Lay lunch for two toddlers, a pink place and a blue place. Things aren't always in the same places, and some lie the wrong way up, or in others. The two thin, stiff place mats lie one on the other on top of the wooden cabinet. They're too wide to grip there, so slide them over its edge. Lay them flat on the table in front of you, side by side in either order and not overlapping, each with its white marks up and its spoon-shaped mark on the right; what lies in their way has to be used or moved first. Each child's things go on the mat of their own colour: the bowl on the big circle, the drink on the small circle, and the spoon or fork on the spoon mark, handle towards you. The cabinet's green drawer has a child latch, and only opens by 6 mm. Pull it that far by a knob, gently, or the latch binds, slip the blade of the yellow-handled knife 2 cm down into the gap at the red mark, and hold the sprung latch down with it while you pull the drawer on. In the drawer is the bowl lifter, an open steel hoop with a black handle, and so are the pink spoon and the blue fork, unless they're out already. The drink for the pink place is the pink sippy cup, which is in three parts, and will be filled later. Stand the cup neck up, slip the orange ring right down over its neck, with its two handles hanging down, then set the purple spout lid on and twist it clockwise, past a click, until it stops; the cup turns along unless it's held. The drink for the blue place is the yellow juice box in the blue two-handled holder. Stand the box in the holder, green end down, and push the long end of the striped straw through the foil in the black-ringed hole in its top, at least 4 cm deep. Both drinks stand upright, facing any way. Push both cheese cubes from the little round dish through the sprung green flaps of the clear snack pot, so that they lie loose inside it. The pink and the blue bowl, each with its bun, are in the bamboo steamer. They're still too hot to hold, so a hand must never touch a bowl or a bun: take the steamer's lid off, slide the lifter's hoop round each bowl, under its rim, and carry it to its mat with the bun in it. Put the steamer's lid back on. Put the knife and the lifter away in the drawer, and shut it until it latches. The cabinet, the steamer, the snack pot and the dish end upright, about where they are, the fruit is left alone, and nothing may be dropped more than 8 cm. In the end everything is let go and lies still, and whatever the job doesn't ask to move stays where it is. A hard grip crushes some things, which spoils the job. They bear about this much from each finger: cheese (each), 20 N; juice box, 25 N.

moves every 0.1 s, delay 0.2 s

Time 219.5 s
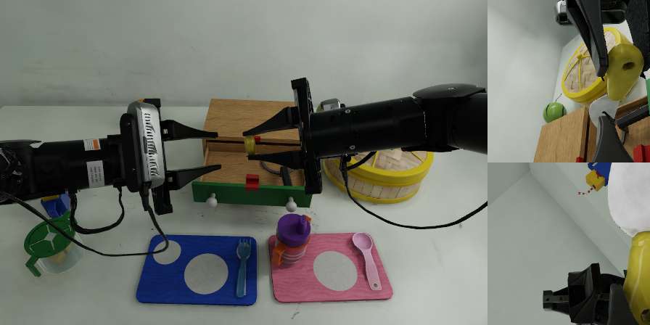C542 R503569335408534519513573433026 L491571335588521542512576436037

hold
hold
hold
hold
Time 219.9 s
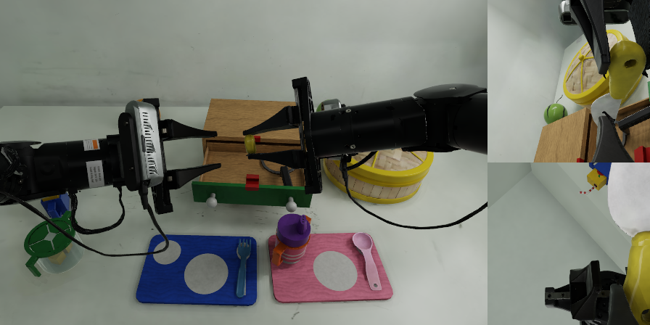C542 R503568335408534519512573432026 L491571335589520542513575435037

hold
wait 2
L516504508500499500500
L533507517499499499500
L538507519
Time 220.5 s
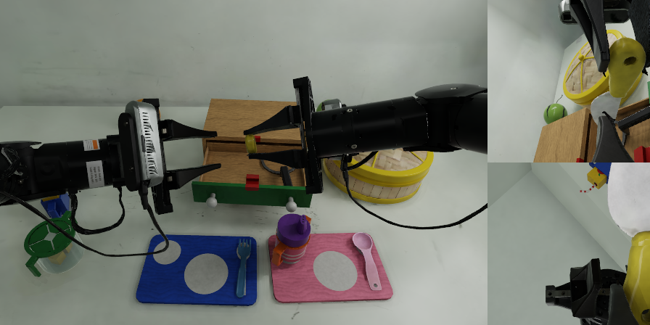C542 R503568335408534519512572432026 L492572336589520542514575435037

L535503518
L521499512
L511497507
L504496504
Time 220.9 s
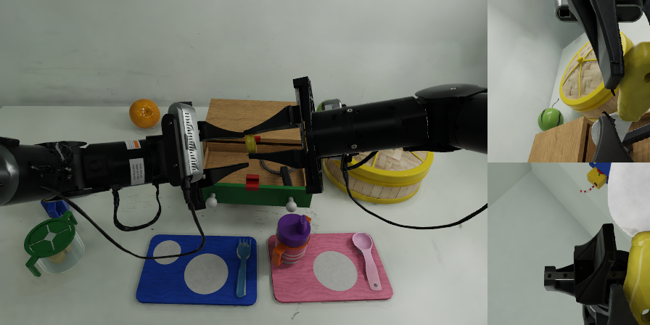C542 R503568335408534519512572432026 L502575341588520542515573434037

L503495502
L503495502
L503495502
L503496501
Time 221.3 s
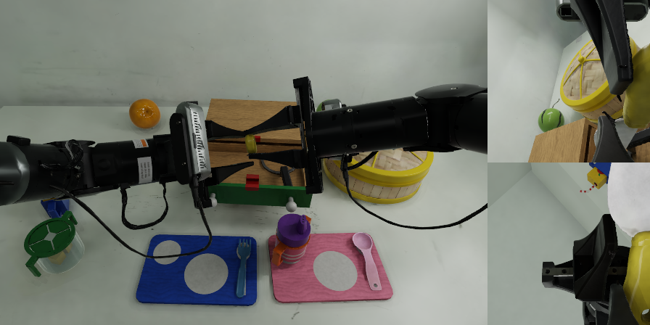C542 R503568335408534519512572432026 L503575342588520543515573434037

L502498500
L501499500501500500471
L500499500501500500471
L500499500501500500485
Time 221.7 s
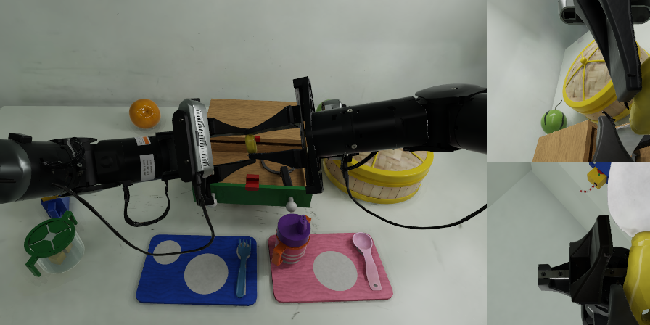C542 R503568335408534519512572432026 L503575342588520543515574435023

L500499500500499500491
L500500500500499500491
L499500500500499500492
hold
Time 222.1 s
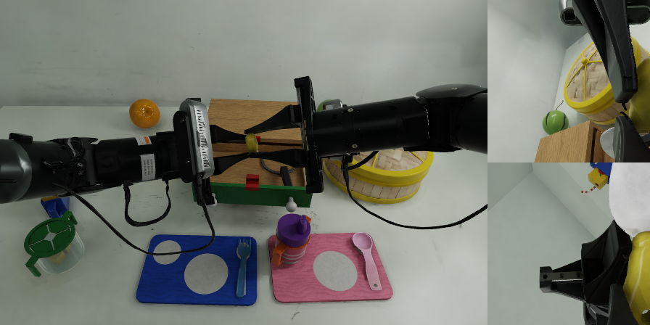C542 R503568336408533520511572431026 L504575342588520543514575435017

hold
hold
hold
R500500500500500499520 L500500500499500500484
R500501500500500499520
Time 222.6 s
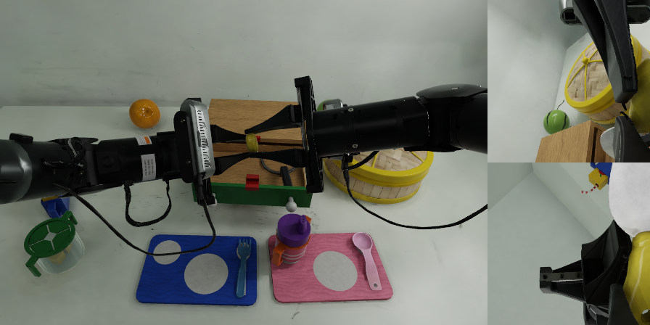C542 R503568336408533520511572432026 L504575342588520543515575436017

R500500501500500500513
R500499501
hold
hold
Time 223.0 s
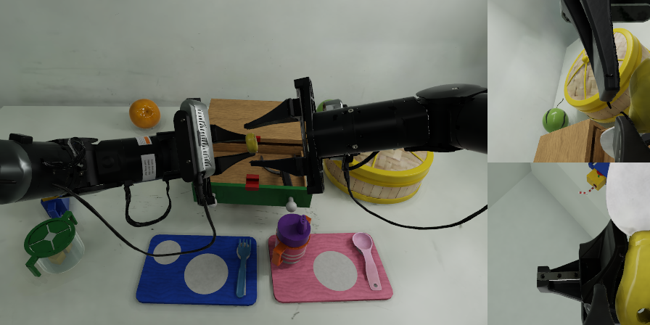C542 R503568335408534519512572432044 L504575342588520544515574435017

hold
R519493497
R538486492500500500500
R552492484507499492500
R556502477513498483500
R549515473519496475500 L498503505508495509490
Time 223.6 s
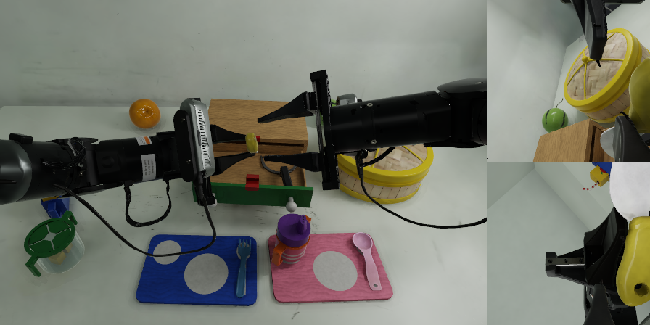C542 R512564334408534520513574434044 L504575342588520544515574435017

R543522473523495471500 L496507510515490518490
R540526474524494470500 L494511514520488527490
R540527477526495469500 L493515516519487530490
R541527479527496469500 L491517516517488532490
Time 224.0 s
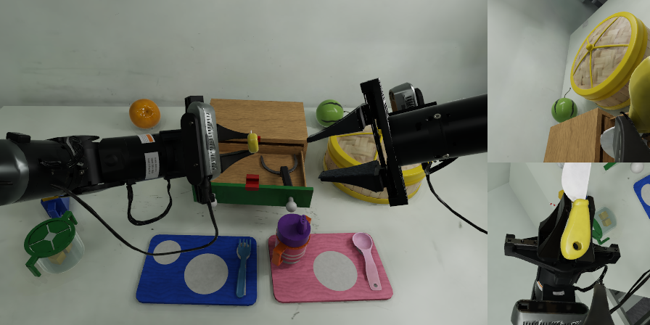C542 R527567323418552524539581456044 L503575345581527553506584447017

R542526480527496469500 L491516517516489534490
R542525480527496469500 L491513518514490535490
R542524481527496469500 L491513517512491536490
R541523481527496469500 L491514517509493537490
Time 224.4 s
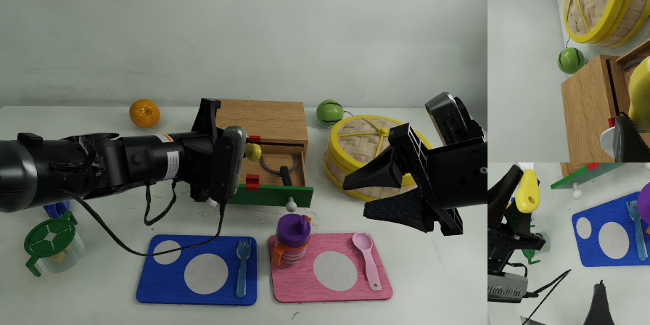C542 R539575314436567538567573483044 L500580350560543567478590462017

R540523480528496468500 L491518517505495539490
R540522480528496468500 L490520516501497541490
R541520481528495469500 L490522514497498541490
R540519482527495470500 L490522513492499540490
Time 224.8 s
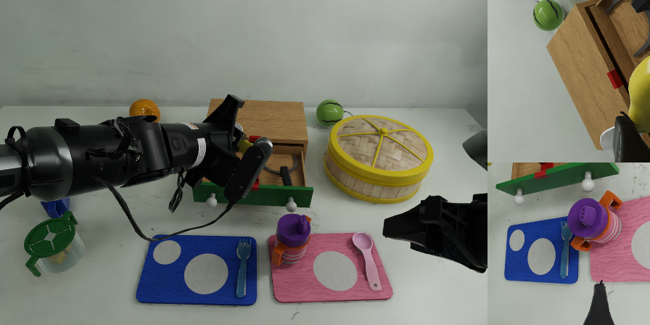C542 R552582306457571556588547507044 L498583356535556575444577468017

R537517483527495471500 L490522513489500539490
R530513487523496476500 L490523513484501538490
R524509491519498481500 L490524512481503537490
R514504496511499489500 L490524510478505532490
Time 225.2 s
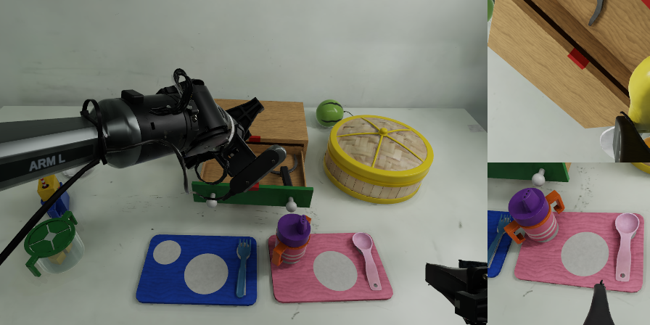C542 R564588298474562574596513523044 L495588362506571570418544462017

R506501500506500495500 L490524508476506528490
R502499503504501499500 L492527504481505519490
R500499503 L492529500486504512490
R500499503 L493522499492502506490
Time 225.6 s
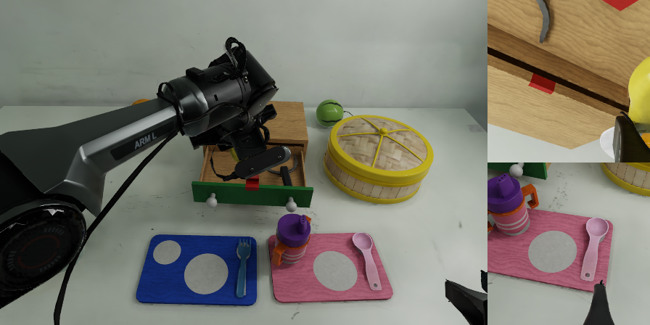C542 R568589297479558578597502525044 L494594367486584553408509461017

R500499503 L496513499495501504490
R500499502 L497506498497501502490
L497504498498501502490
L497505497497501502490
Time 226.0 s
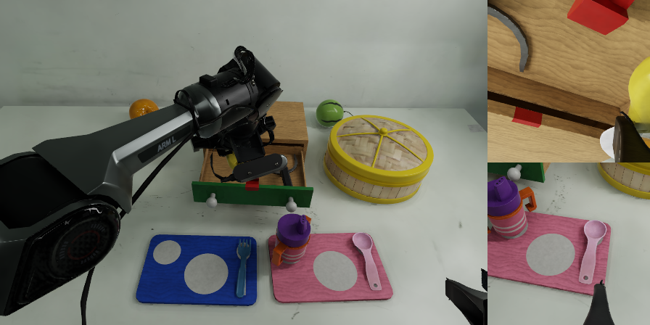C542 R568589298479557579597502524044 L494598367484586549408505462017

L497505497497500502490
L497504498
L498503499
L499502500
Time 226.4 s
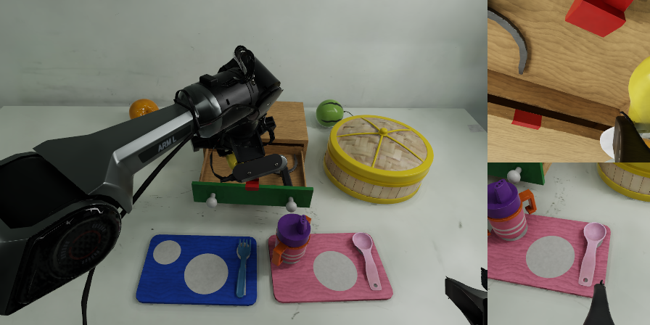C542 R568589298479557580597502524044 L493599367483586548408503462017

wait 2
L500504500
L500508500
L500515500
L500521500
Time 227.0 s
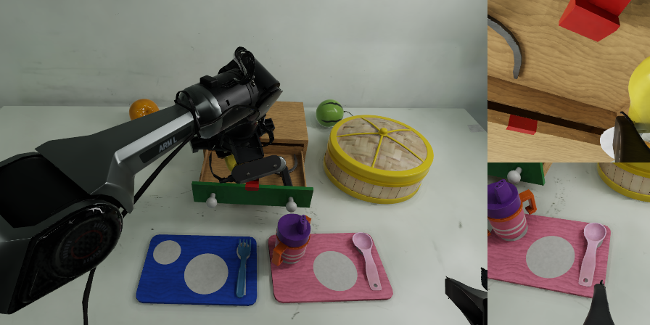C542 R568589298479557580597502524044 L493599366482587547408502462017

L500525501
L500526502
L500525502
L499523502
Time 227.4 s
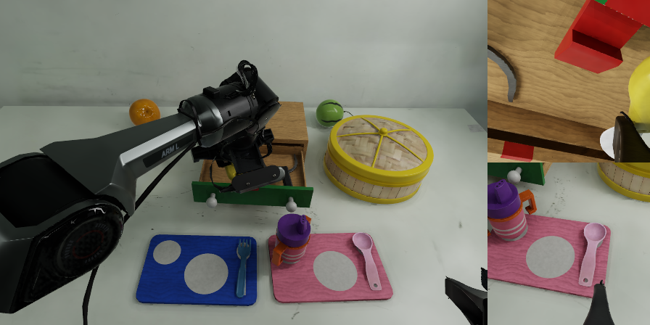C542 R568589298479557580597502524044 L493606366483587546407502462017

L499515502
L499508502
L499503502
L498502502
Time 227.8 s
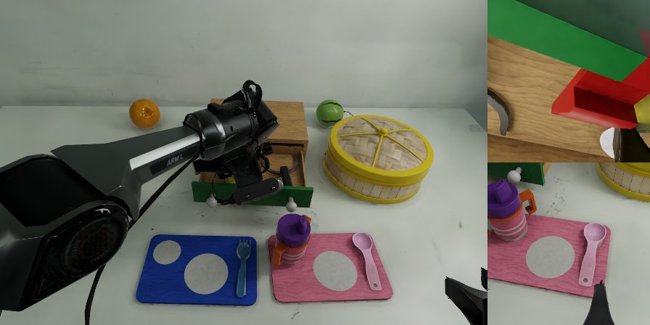C542 R568589298479557580597502524044 L493612366483587546408502462017

L498502501
L499501501
hold
hold
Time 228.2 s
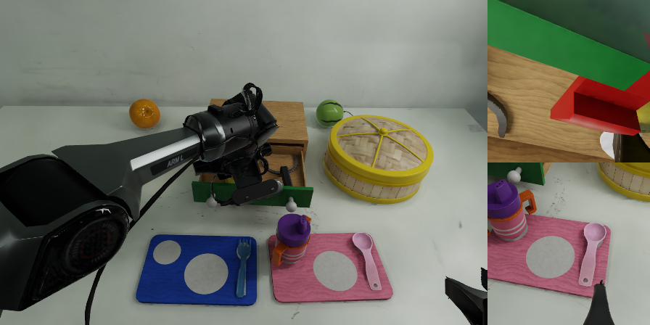C542 R568589298479557580597502524044 L493612366482587546408501462017

hold
L500500500500500500514
L500500500500500500510
L500500500500500500507
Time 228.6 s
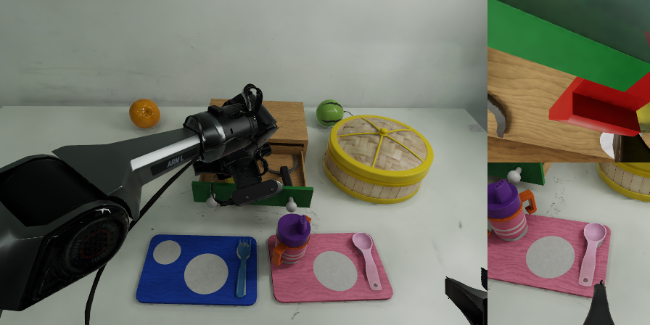C542 R568589298479557580597502524044 L493612366482587546408501462019

hold
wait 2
L503483490
L506465480
L499454477500495497512
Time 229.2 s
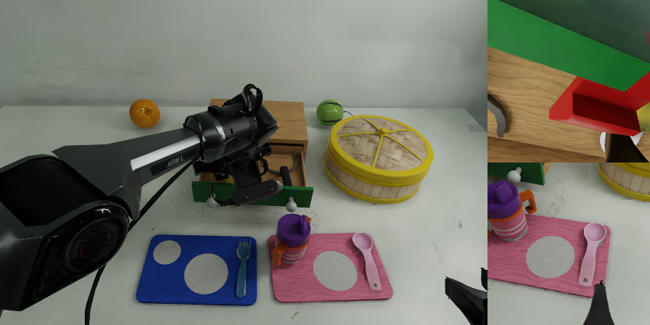C542 R568589298479557580597502524044 L493612366482587547408502462026

L495452475499490495512
L484464480499482490506
L476476484499475487500
L470486487501469484500
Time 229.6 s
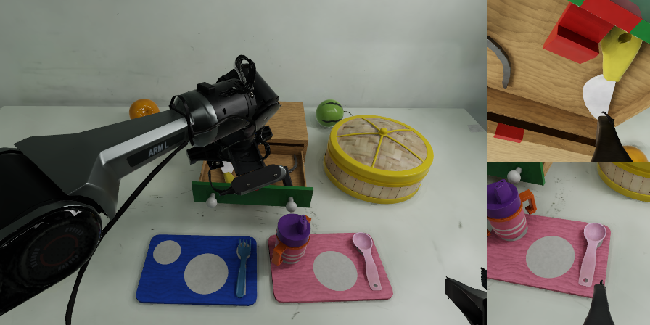C542 R568589298479557580597502524044 L491597360481587546412506454037

L463493489501465483500
L462497490502463483500
L464498490502463482500
L466499491503463482500
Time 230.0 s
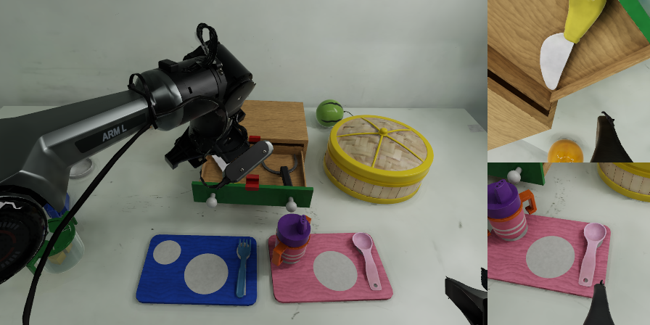C542 R568589298479557580597502524044 L479594357479589541436520425037

L467499491504463482500
L467499491504463482500
L467499491504463481500
L467499492504464481500
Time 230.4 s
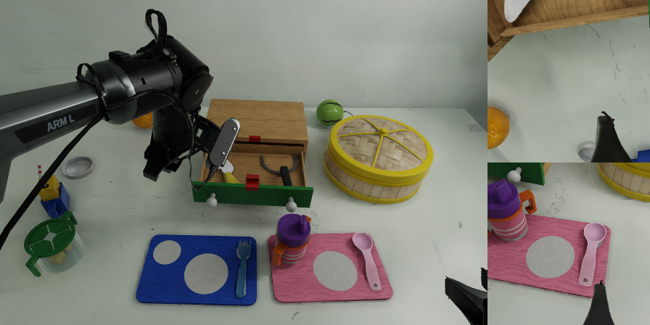C542 R568589298479557580597502524044 L466593354477590537477531408037

L467499492504463481500
L467499492504463482500
L467500492504463482500
L468501492505463482500
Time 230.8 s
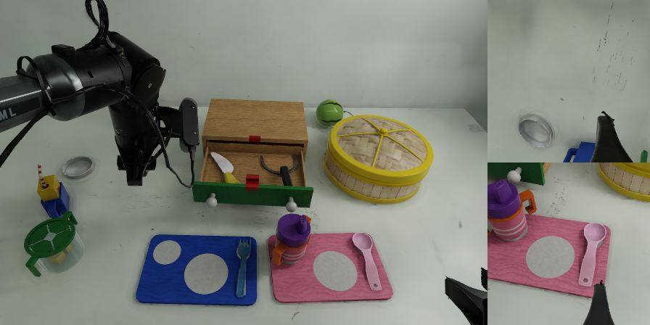C542 R568589298479557580597502524044 L454593351479592532522536410037

L468501493505463482500
L469503493506463482500
L469505494506463483500
L469507494506463483500
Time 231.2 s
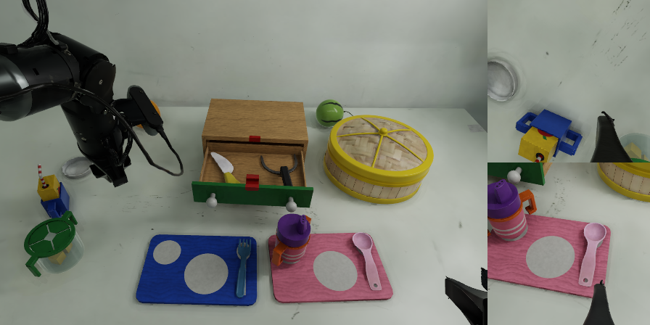C542 R568589298479557580597502524044 L441594348482594529563534430037

L470508494506463483500
L470510495507463484500
L471512495508462484500
L471514496508462485500
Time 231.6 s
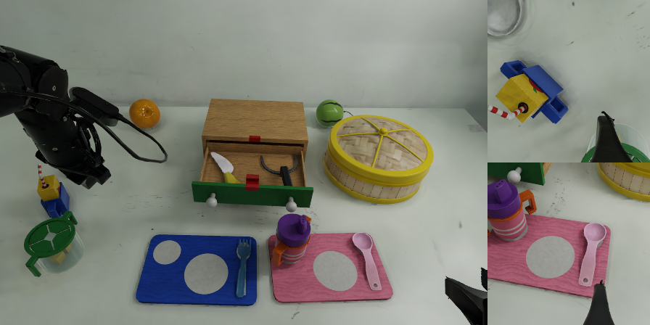C542 R568589298479557580597502524044 L429598346485595528590525465037

L470515496508462485500
L471514497508463486500
L472513497508464486500
L479510498507471488500
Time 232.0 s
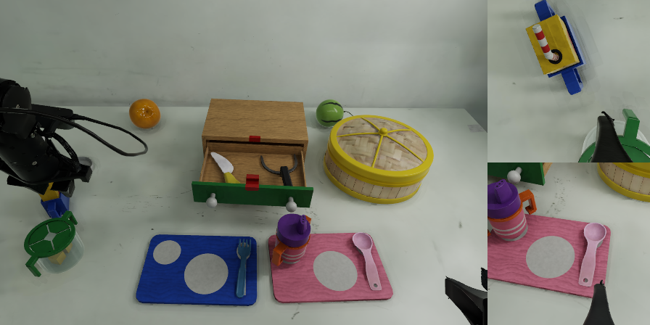C542 R568589298479557580597502524044 L418604343485595528599513509037

L484508499506477490500
L493504501504487494500
L498501502502494496500
L501500502501498498500
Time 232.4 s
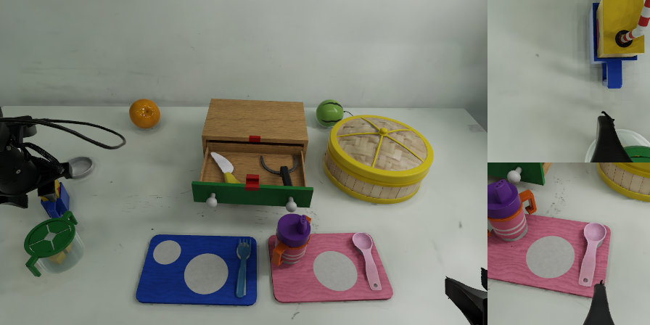C542 R568589298479557580597502524044 L412607342486594530593502536037

L502500501
L502500502
L502500502
L502500501
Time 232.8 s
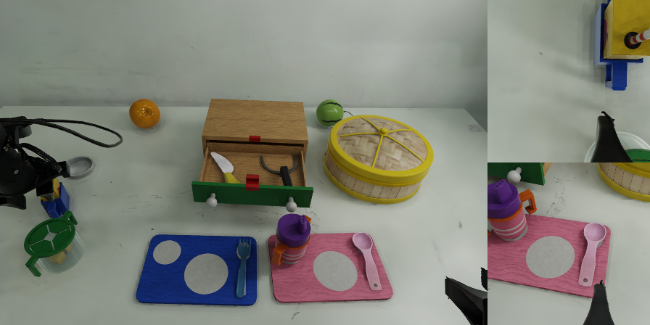C542 R568589298479557580597502524044 L411607342486594530593502537037

L501500501
hold
hold
hold
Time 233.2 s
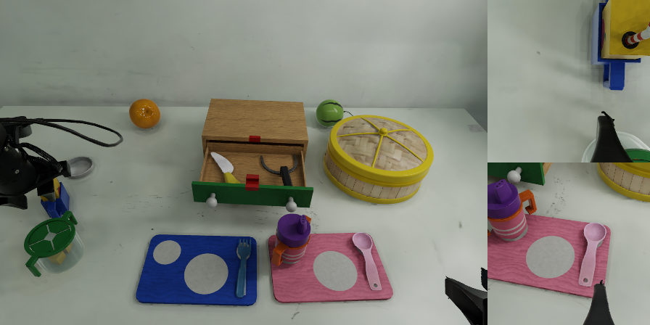C542 R568589298479557580597502524044 L412607342487594531593501538037

L498517507
L495534513500501500500
L494541515
L494539512
L495530510
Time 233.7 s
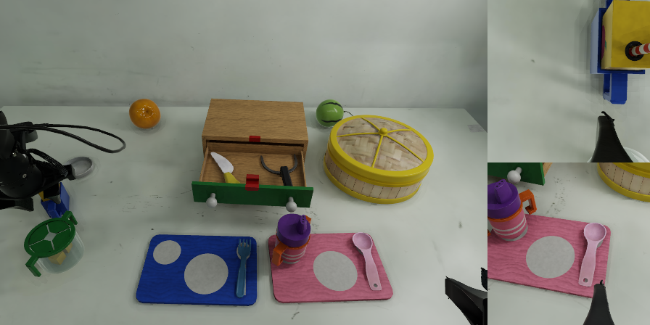C542 R568589298479557580597502524044 L411615346487594531593500538037

L496524508
L497515504
L498507502
L498502500
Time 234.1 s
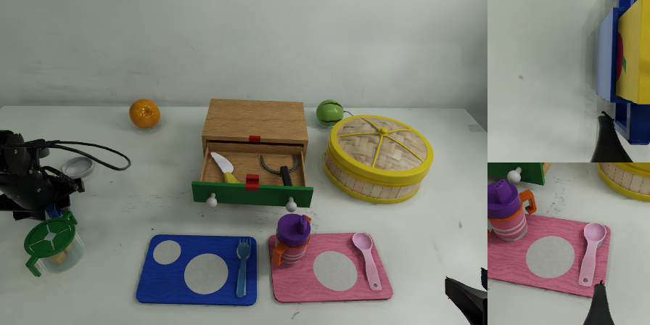C542 R568589298479557580597502524044 L410624349488594531593499538037

L498500499
L498500499
L498500499
L498500499
hold
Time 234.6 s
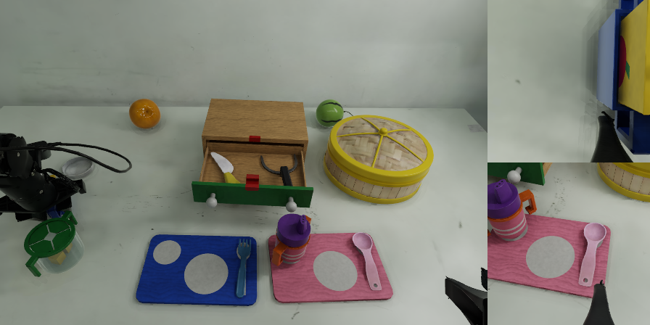C542 R568589298479557580597502524044 L410625349488594531593499538038

L499500499500501500469
L500500499500500500469
L500500499500500500483
L501500499500500500495
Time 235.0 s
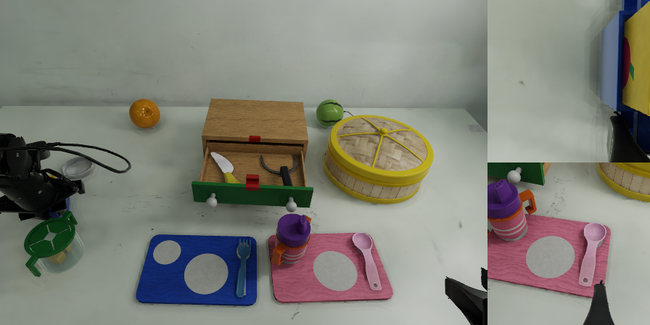C542 R568589298479557580597502524044 L409625349488594531593500538012

L501500500500501500495
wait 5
L502481499500500500489
L502460498
L507445496500502500490
